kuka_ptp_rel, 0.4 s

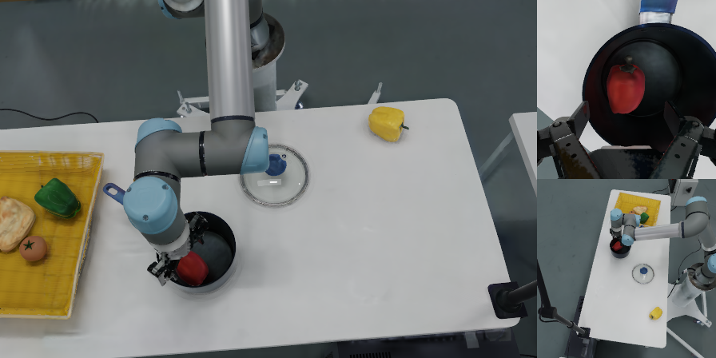R joints 119 -126 -76 -68 90 127, 686 231 98, 0 0 -100, -99 14 0, 87. Camera 841 521 1020, -39 -21 -90, -44 90 -2

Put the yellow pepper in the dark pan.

PTP_REL {A1 2.63, A2 1.06, A3 -1.77, A4 0.69, A5 0.01, A6 2.63}
GRIP(87.5)
